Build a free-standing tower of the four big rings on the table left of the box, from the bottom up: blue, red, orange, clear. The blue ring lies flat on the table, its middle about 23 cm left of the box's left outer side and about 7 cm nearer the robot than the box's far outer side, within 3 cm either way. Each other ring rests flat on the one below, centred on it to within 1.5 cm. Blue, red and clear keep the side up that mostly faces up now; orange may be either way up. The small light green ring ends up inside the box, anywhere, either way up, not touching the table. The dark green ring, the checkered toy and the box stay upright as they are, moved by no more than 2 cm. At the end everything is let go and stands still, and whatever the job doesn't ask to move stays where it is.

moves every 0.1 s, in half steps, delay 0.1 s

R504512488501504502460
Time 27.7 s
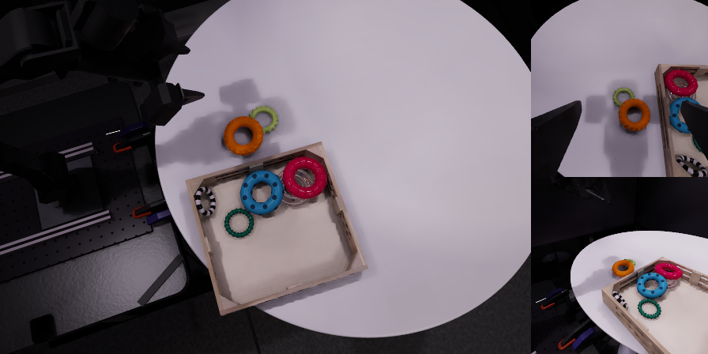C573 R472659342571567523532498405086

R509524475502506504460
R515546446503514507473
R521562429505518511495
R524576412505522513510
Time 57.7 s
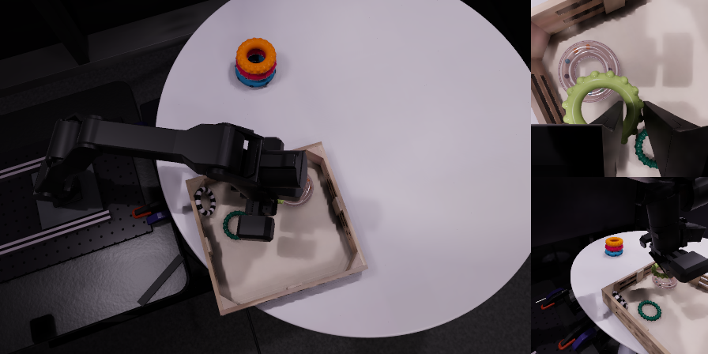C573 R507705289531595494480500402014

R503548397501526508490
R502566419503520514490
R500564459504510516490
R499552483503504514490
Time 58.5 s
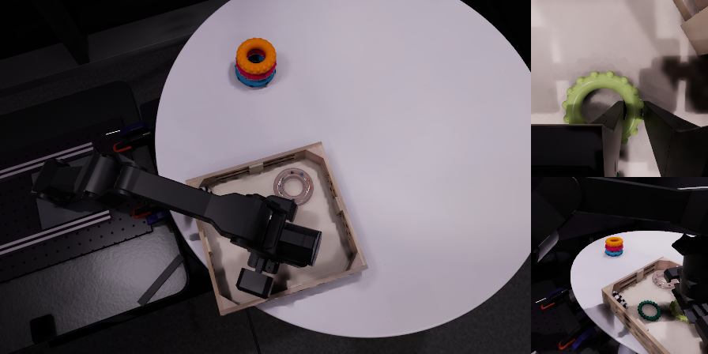C573 R507721276518598494468500405014

hold
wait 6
R499500498500500500531
R498502501500500500531
R500500500500500500528
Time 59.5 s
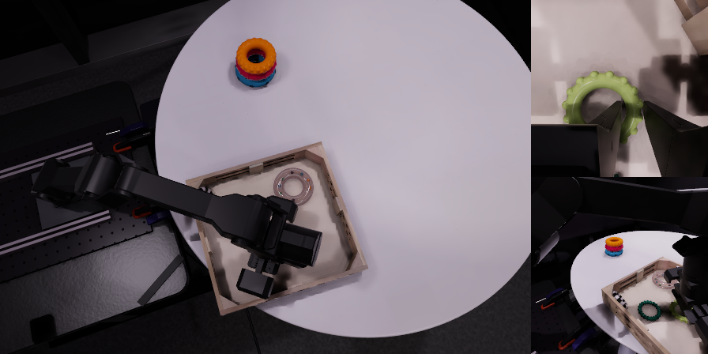C573 R506722276518598494468500405038

R500500500500500500506
hold
hold
hold
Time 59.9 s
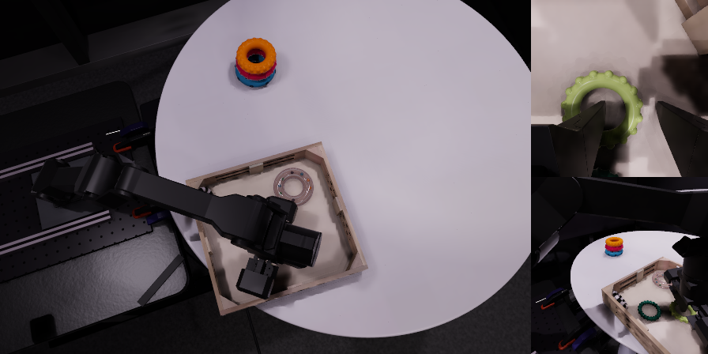C573 R506722276518598494468500405044

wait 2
R498486501499500498500
R496470502498500496500
R500448522497496488500
R502434542495492483500
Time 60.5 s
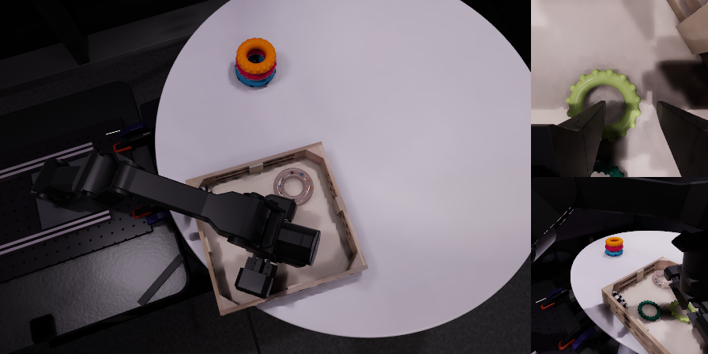C573 R506716276521598493469500405044

R506446578496482480500
R510462604495474478500
R514482607497472482500
R515492595498476484500
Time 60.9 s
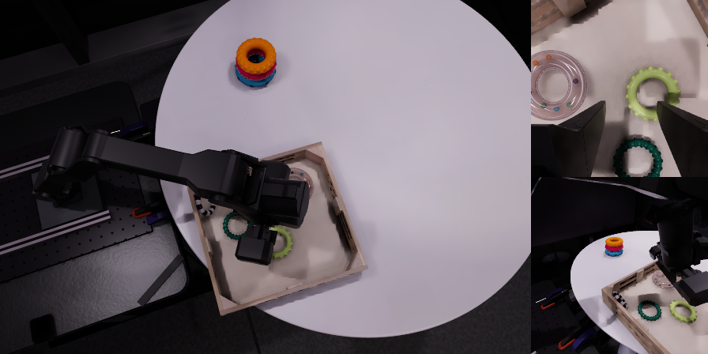C573 R509708297537593495486501401044

R515504559498486490500
R515516531500492494500
R507514508
R501508502
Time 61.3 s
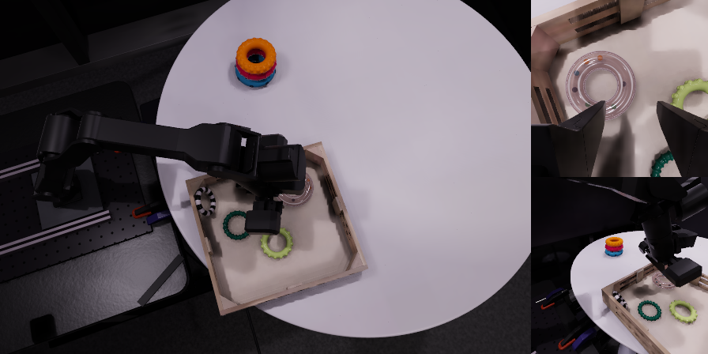C573 R511710303541591497491501400044

R501498502
hold
hold
hold
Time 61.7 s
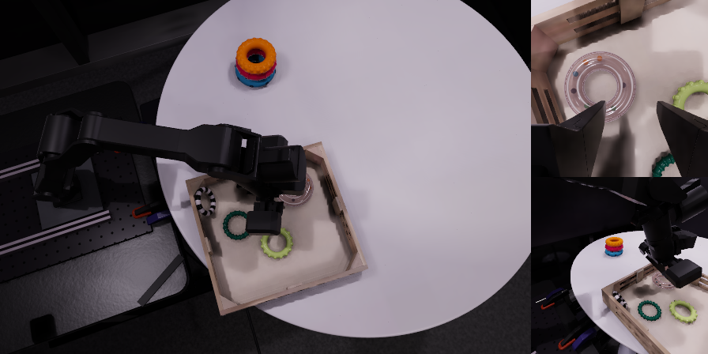C573 R511709303541591497491501400044

hold
R509518501
R520532501
R523544499
R523548499
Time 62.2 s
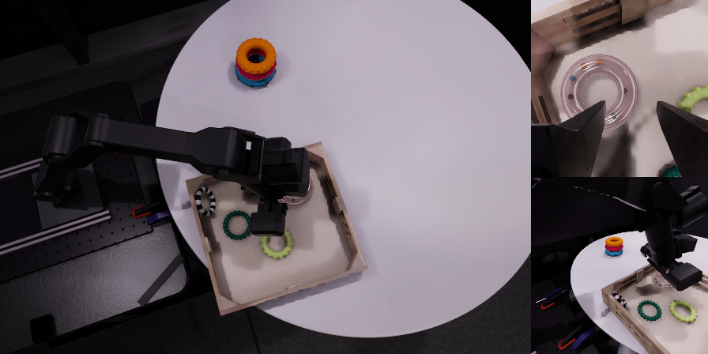C573 R514715303541591497492501400044

R519540499
R514532498
R506516500
R502506499
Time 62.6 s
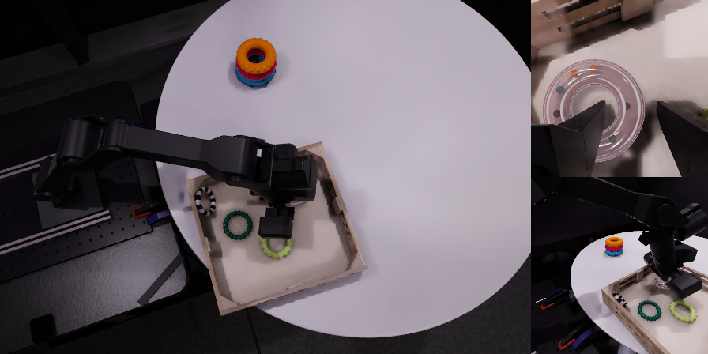C573 R517721303541591497492501400044

hold
hold
R500500500500500500460
R500500500500500500460
